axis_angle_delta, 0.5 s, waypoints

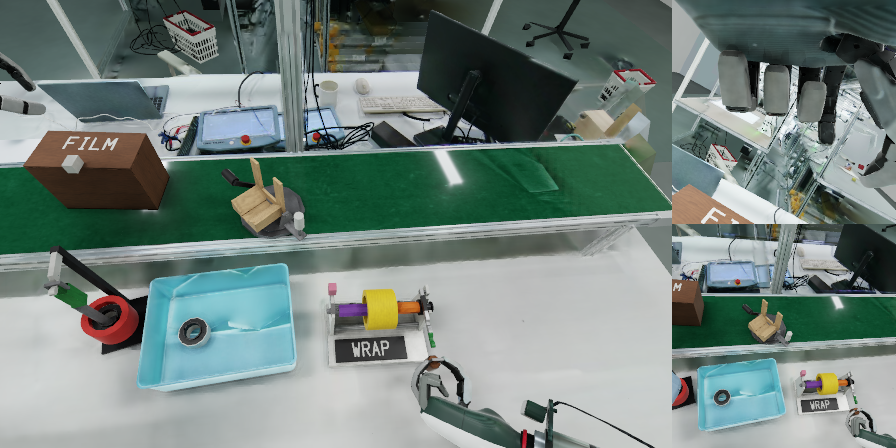R 293 -219 118, 93 7 -37, -8 100 0, 23, tips 28 92 189, 29 131 190, 32 113 125, 3 132 142, -23 143 118. L 589 485 491, 55 -67 -50, 78 63 0, 42, tips -21 89 196, -24 145 202, -19 114 125, -3 124 104, 16 127 84. Camera 154 25 818, 56 -4 -83, 1 -100 6

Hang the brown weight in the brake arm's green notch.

right position: 3.7 0.2 0.7; rotation: -0.15 0.11 -0.98 0.2; gripper: 0.0; thumb: 0.0 -0.1 0.1; index: 0.0 0.1 0.1; middle: 0.0 0.0 0.0
left position: 0.0 0.0 0.0; gripper: 4.8; thumb: 0.0 0.1 0.0; index: 0.0 -0.1 0.0
